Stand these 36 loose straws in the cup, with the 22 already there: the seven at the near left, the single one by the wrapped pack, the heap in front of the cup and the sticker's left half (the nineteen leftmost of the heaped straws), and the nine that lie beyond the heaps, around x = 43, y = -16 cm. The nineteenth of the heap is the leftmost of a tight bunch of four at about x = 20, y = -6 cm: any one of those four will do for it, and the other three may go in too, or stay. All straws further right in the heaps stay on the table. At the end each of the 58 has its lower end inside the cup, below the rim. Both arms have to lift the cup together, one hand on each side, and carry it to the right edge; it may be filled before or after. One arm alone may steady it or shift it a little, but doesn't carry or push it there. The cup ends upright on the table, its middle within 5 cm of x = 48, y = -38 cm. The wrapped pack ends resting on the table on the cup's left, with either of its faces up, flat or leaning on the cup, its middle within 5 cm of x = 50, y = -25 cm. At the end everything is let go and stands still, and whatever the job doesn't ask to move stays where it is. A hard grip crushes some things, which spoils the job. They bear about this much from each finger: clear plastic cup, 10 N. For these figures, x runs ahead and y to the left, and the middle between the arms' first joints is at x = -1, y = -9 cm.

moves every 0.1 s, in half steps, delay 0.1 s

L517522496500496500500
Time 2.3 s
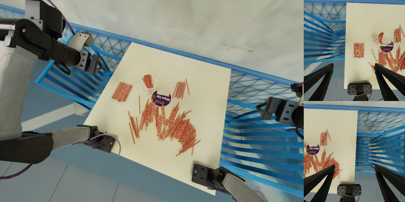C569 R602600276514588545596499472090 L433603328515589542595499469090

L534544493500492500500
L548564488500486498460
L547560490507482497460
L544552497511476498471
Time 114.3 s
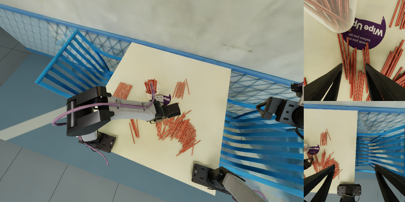C569 R602600276514588545596499472090 L504672298504591541600497498050

L497506495
L498502498
hold
hold
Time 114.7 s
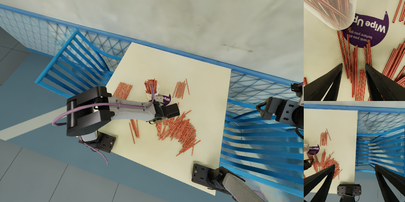C569 R602600276514588545596499472090 L504673298504592540600497497050

hold
L498502500500498500500
L498504502
L496510501500498502500
L494514501499498504500
L492516500
L490518500499498506500
L492518500499498506500
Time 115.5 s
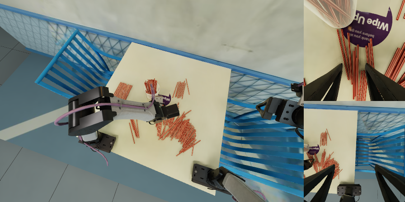C569 R602600276514588545596499472090 L503675297503592539600498496050

L492516500499498506500
L492518500499498506500
L492516500499498506500
L500500500500500500500
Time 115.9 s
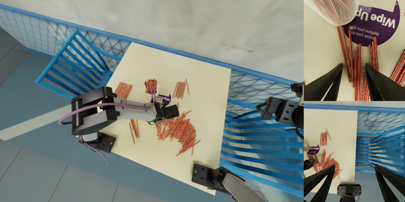C569 R602600276514588545596499472090 L503677297501592538600501496050

hold
L500498500
L498496500
L498494500
L498494500
L498492498
L497490497
L497488497
L496488499
L493500496
L489512495497500497500
L489510495497500497495
L491510494496500499495
L491510494496500501494
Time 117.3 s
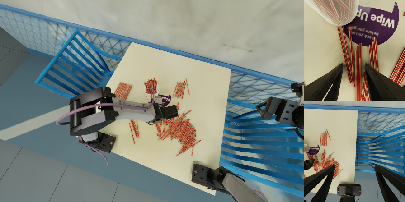C569 R602600276514588545596499472090 L502677297502592539600499496047

L493510494496498501494
L495510495496498501494
L495510493496498499494
L497510493496498499494
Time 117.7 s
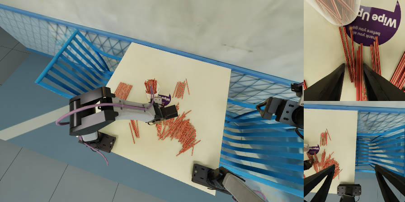C569 R602600276514588545596499472090 L502677297501592539600500495037

L497510493496498499494
L495510493494498499494
L497510493494498499494
L495510493494498499494
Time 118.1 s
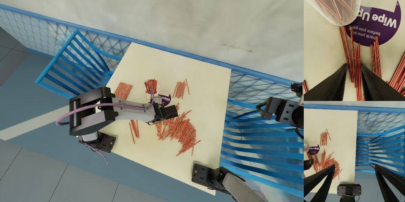C569 R602600276514588545596499472090 L501677297501592539600501495030

L497510493494498499494
L497510493494498499494
L497510493494498499494
L497510493494498499494
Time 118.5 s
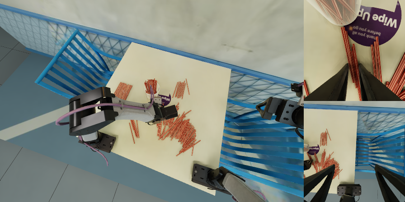C569 R602600276514588545596499472090 L501677297501592539600501495021

L497510493494498499494
L497510493494498499494
L497510495496498499494
L497510495496498499495
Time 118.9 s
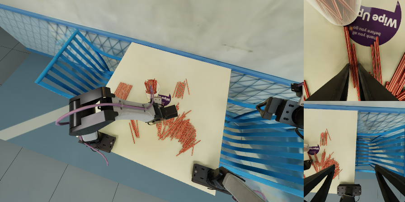C569 R602600276514588545596499472090 L501677297501592539600501496018

L497510495496498501495
L501494496498498502507
L504480499
L506458499
L504436499
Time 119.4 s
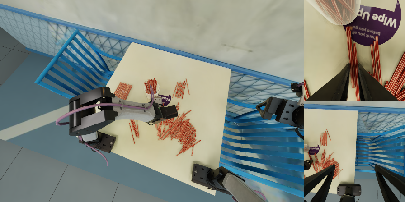C569 R602600276514588545596499472090 L501677297501592538600501495017

L506402499502490498500
L507374497505484497500
L508358490507476497500
L500356480506472499500
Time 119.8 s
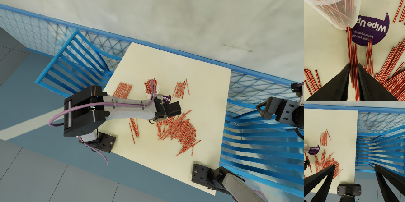C569 R602600276514588545596499472090 L504663296500593537600500501017

L489368465505472503500
L481376457507470506500
L477390456508472508500
L478400458509474506500
